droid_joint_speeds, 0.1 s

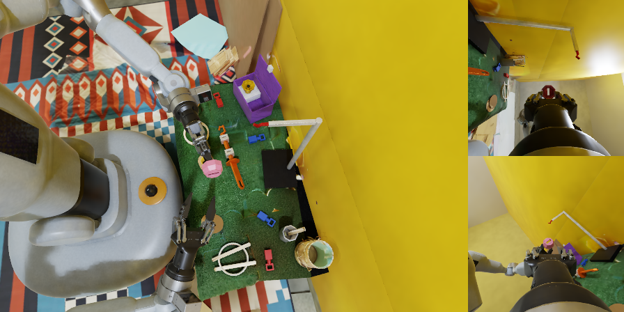R joints -85 67 33 94 56 -18 -69, 371 -109 212, 45 83 33, 75 -15 -64, 64. L joints 31 -37 44 -96 -129 26 39, 407 -34 230, 23 -95 19, -5 18 98, 37. Camera 422 -247 848, 7 34 -94, 98 -19 0

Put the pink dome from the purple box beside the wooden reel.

[0.00, -0.08, -0.06, 0.00, 0.05, 0.04, 0.02, 0.39, 0.06, -0.06, 0.02, -0.01, -0.01, -0.04, -0.03, 0.59]
